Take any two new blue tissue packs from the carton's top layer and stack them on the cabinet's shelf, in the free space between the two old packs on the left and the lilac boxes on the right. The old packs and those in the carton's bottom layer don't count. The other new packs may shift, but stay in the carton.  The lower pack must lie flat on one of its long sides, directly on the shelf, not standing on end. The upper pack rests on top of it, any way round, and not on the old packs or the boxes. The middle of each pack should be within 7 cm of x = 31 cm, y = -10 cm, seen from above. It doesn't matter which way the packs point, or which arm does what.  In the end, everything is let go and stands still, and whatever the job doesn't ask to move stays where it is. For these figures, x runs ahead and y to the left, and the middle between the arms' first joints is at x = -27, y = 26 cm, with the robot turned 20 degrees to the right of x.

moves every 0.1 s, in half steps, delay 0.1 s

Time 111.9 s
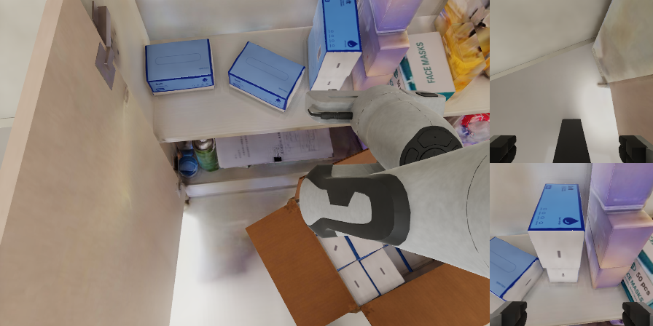C573 R548649327500576565600500500074e549533233 L385613314499600499597501474078e357528203

done
